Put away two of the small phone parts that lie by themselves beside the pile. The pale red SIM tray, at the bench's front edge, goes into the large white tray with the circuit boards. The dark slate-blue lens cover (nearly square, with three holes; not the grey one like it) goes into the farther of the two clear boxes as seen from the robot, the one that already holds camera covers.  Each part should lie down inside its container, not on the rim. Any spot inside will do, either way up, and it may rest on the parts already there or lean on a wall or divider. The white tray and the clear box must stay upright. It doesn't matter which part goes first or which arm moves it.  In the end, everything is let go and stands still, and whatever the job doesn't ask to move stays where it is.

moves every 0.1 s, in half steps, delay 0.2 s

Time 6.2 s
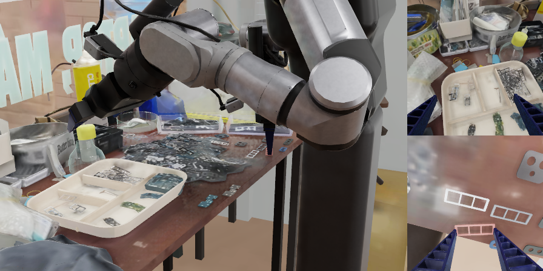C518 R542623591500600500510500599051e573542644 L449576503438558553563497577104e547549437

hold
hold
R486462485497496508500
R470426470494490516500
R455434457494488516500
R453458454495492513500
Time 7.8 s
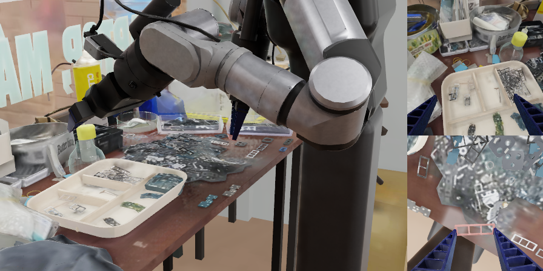C518 R515604563474596488491510599051e547543632 L449576503438558553563497577104e547549437

R450500451497494512500
R449502449496492511500
R450502451496492511500
R449506454497494512500
R449508449495492513500
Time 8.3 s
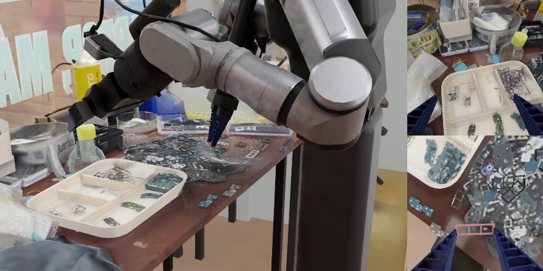C518 R503604551467593483484512598051e539543625 L449576503438558553563497577104e547549437

R450508451496492511500
R450510453496494511500
R448512452497494512500
R453516454497492512500
R453520454497492512500
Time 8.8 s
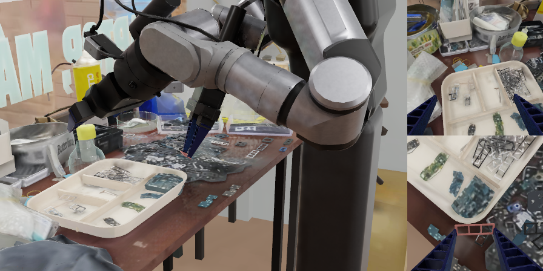C518 R489606537457587476475514596051e533544615 L449576503438558553563497577104e547549437

R452524457498494510500
R457522461498494510500
R471514476499496507500
R481520485498496505500
R481524485499496507500
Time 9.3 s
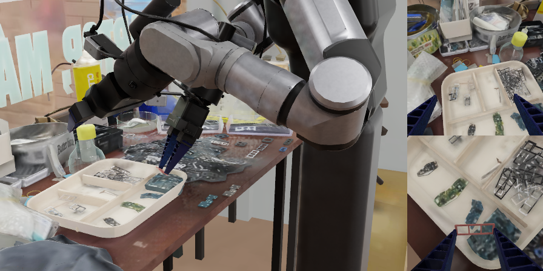C518 R478611526451582471469514594051e531546607 L449576503438558553563497577104e547549437

R486526489500498504500
R489520487499498503500
R489516492499498503500
R492514493
R493512495499498503500
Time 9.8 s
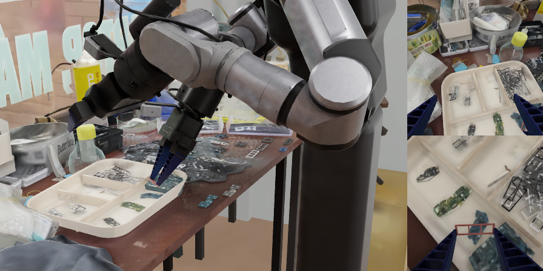C518 R475616523448580468465514593051e532548605 L449576503438558553563497577104e547549437

R495510494
R496512495501498502500
R493510495e493494495
R496508495499498503500e492492497
R496502497
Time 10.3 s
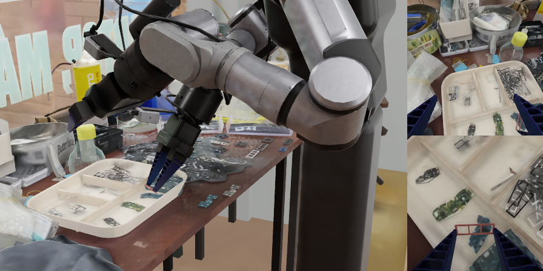C518 R473618521448579467464514592051e532548603 L449576503438558553563497577104e547549437

hold
hold
hold
R498500501500502500514
R498500501500502500510
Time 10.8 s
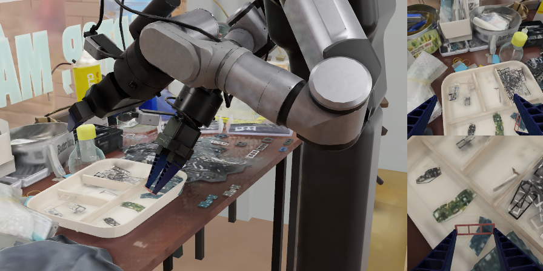C518 R473618521447578466463514592051e531547603 L449576503438558553563497577104e547549437

R500500500500500500505
hold
hold
hold
R506466513
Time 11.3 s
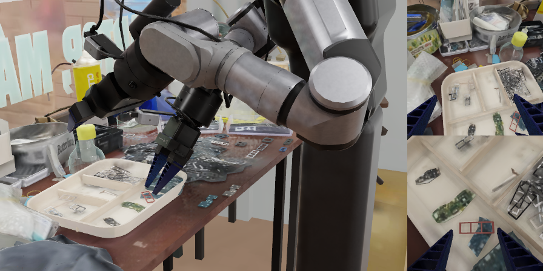C518 R473618521447578467464514592060e531546605 L449576503438558553563497577104e547549437

R511430523
R514416533
R517420540
R510456526
R504484503
R504498498
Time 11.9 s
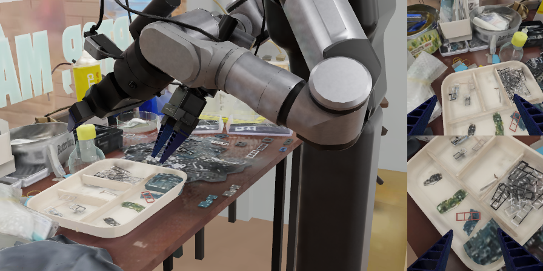C518 R476602529447578467463514592060e530542613 L449576503438558553563497577104e547549437

hold
hold
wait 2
R511500528505498493500
R521502557511496486500
R518498569513496485500
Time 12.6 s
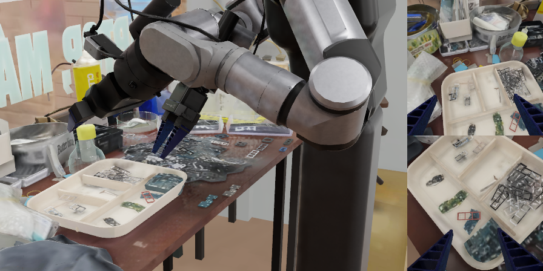C518 R478603531449580467463514592060e530540616 L449576503438558553563497577104e547549437

R521496566510496484495
R522496567510496484495
R520498568513496485500e513484531
R519500566513496485500e514488529
R523502565510496484500
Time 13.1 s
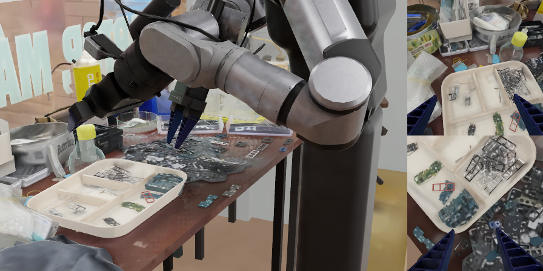C518 R484603549463590475461509592056e531533625 L449576503438558553563497577104e547549437

R523500569510496484500
R521500570510496484494
R520502568513496485494
R520504568513496485500
R522504567512496483500
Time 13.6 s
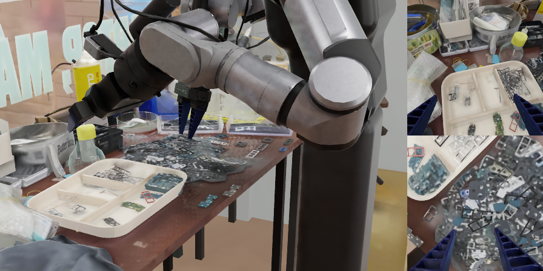C518 R490603565478596482459507591052e534528632 L449576503438558553563497577104e547549437

R522506572512498483500e515494517
R518504569512496483500e514498515
R523508566510498484494
R523508569510498484494
R525510570512496483500
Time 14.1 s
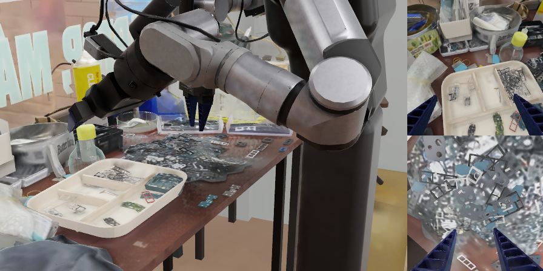C518 R497605584494600493456504590048e537525636 L449576503438558553563497577104e547549437

R523510569512496483500
R523510569512496483500
R523512571514498482500
R524514568512498483494
R523516569512496483494
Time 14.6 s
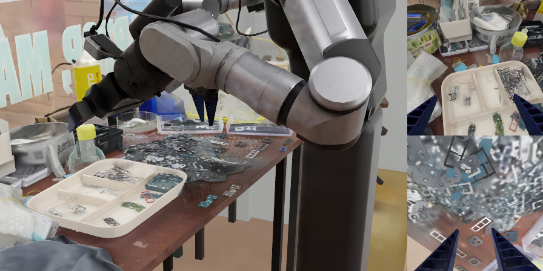C518 R503607602510599504453502588045e539523639 L449576503438558553563497577104e547549437

R523514565512496483500
R515508540506498490500
R510510531505500493500
R511512532505498491500
R512512530505498491500e492490497
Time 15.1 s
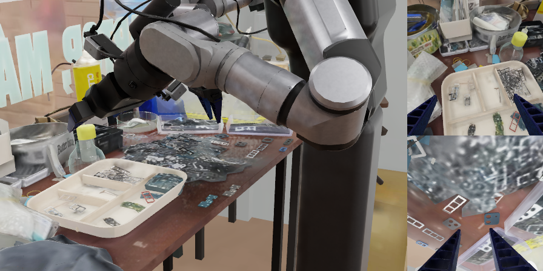C518 R508610614521597511451501587040e539522640 L449576503438558553563497577104e547549437

R510510524505500493500e489486496
R505506524505498496500
R503504516503498496500
R503504512503500496500
R503504512
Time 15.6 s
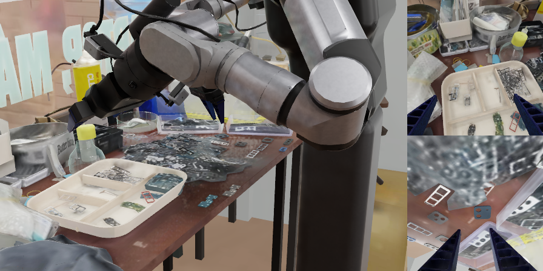C518 R510612621527595515450500586040e538521639 L449576503438558553563497577104e547549437

R505504511503498496500
R504504513
R503506512501498497500e492488497
R501504506e492488497
R498500505
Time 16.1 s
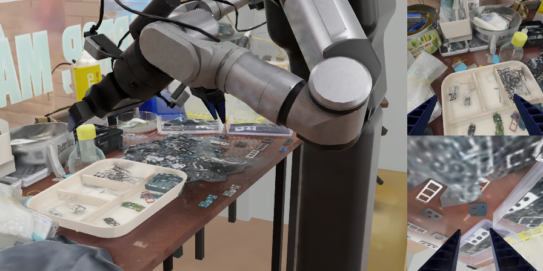C518 R511613623529594517449500586040e538521639 L449576503438558553563497577104e547549437

hold
hold
R499516503501500497500
R499532503503500496500
R501538502503500496500
R501532502503500496500
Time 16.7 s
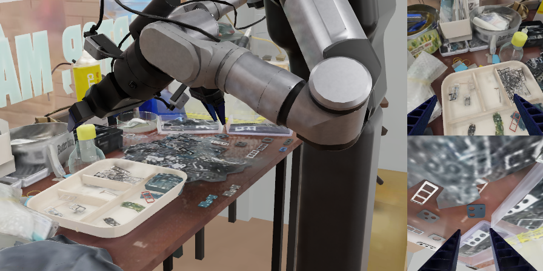C518 R511615624530594518449500586040e536520638 L449576503438558553563497577104e547549437

R501526502
R503522501
R503518501
R500512500
R500510500
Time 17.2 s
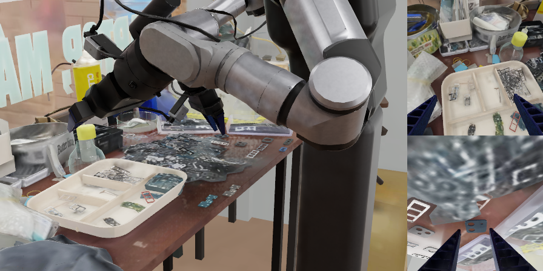C518 R511622624532593519449500586040e534525634 L449576503438558553563497577104e547549437

R501510502
R503508501499500498494
R502504499499500498494
R501502497500500500488
R503502496500500500488
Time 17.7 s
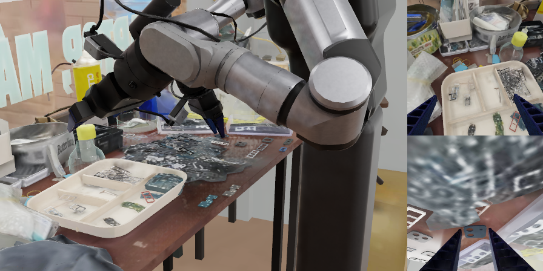C518 R511624625532593519449500586036e534526633 L449576503438558553563497577104e547549437

R503502496500500500488
R502502499500500500488
R502502499500500500494
R502502499500500500494
R502496499500500500494
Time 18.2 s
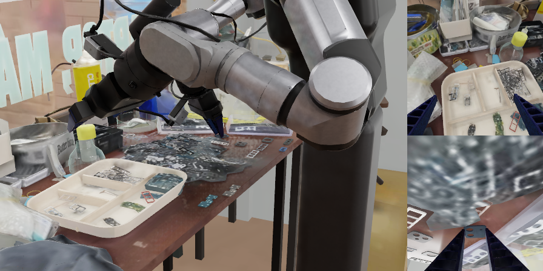C518 R511624625532593519449500586029e534526633 L449576503438558553563497577104e547549437

R502488499500500500504
R502490499
R499496498
hold
hold
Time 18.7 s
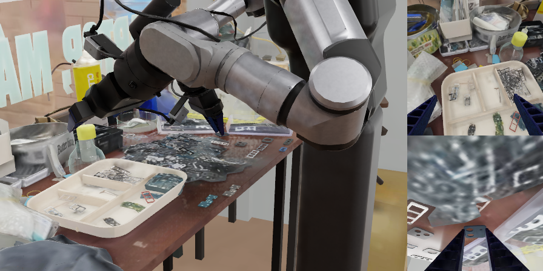C518 R511622624532593519449500586029e534524634 L449576503438558553563497577104e547549437

R500474500
R500450500
R490442507
R489446510
R476468527
R466488541
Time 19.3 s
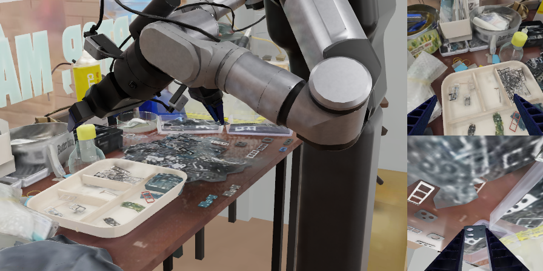C518 R511613625532593519449500586029e535520636 L449576503438558553563497577104e547549437

R464504549
R462510545
R477506527
R481508525
R478512528e481502480
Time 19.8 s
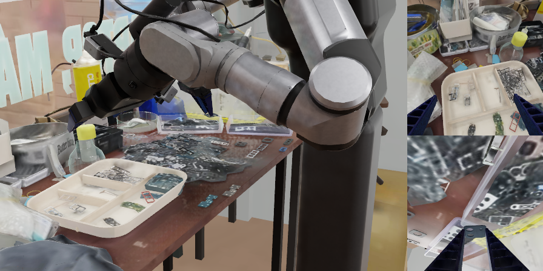C518 R503611635532593519449500586029e532519635 L449576503438558553563497577104e547549437

R479512530e481502480
R487506520
R492510511
R492514511
R494514510
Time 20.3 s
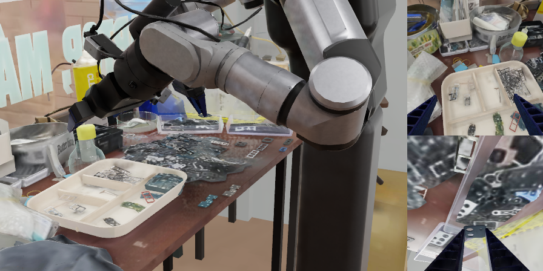C518 R498614640532593519449500586029e529520631 L449576503438558553563497577104e547549437

R496512511
R495512509
R495512509
R497512508
R497510508
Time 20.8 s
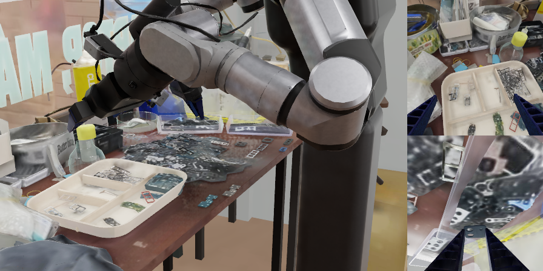C518 R497617642532593519449500586029e528522628 L449576503438558553563497577104e547549437

R499506507
R500502504
R501502502
hold
hold
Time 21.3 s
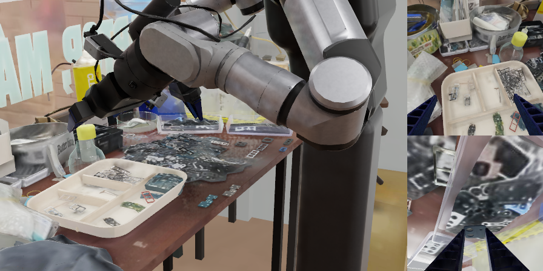C518 R496618643532593519449500586029e527523627 L449576503438558553563497577104e547549437

R501502502500498500514
R501502502499498498513
R503502501499500498508
hold
hold
hold
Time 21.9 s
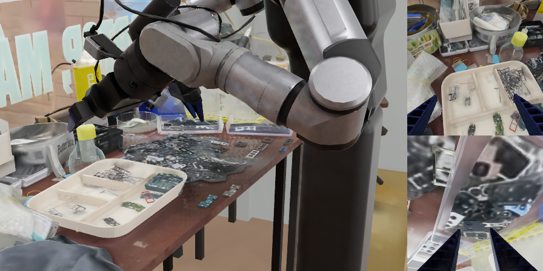C518 R496618643532593519449500586040e527522627 L449576503438558553563497577104e547549437

R502462499
R500424500
R492406502
R494410496
R496448497
R496484497
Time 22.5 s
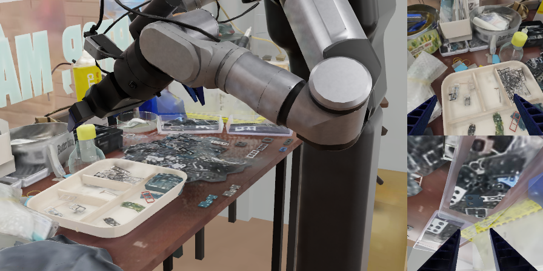C518 R497601644533592518450501586040e529515632 L449576503438558553563497577104e547549437

hold
hold
hold
hold
hold
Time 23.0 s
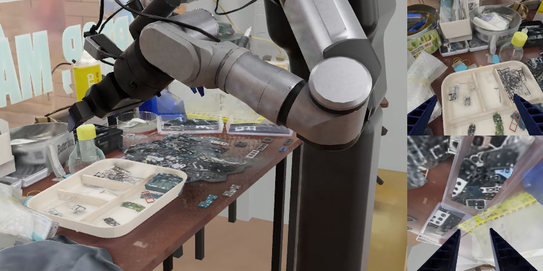C518 R496599643533593519449501586040e530512634 L449576503438558553563497577104e547549437

hold
hold
hold
hold
hold
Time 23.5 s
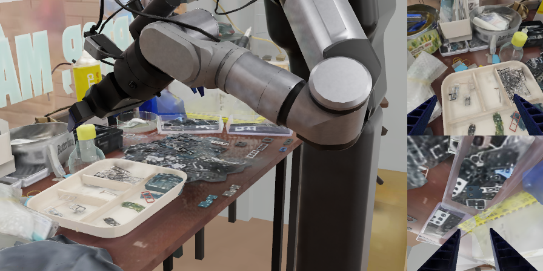C518 R496599643533593519449501586040e530512634 L449576503438558553563497577104e547549437

hold
hold
hold
hold
hold
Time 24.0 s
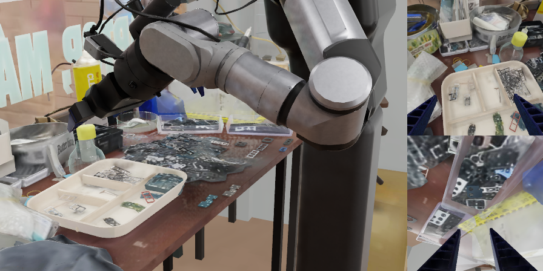C518 R496599643533593519449501586040e530512634 L449576503438558553563497577104e547549437

done
